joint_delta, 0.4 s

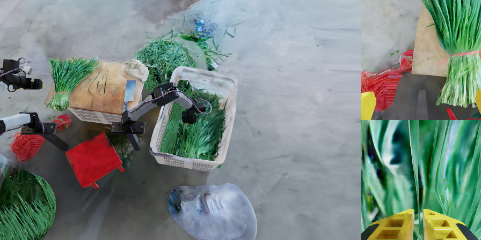R joints -75 143 84 -31 1 -64, 105 -670 228, -1 1 -100, -18 -98 -1, 8. L joints -5 52 58 -72 -2 -4, 192 270 564, 41 -1 -91, -1 -100 0, 94. Camera -612 -613 1703, 45 0 -89, 0 -100 0

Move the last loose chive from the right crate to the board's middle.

R500489501491500500499
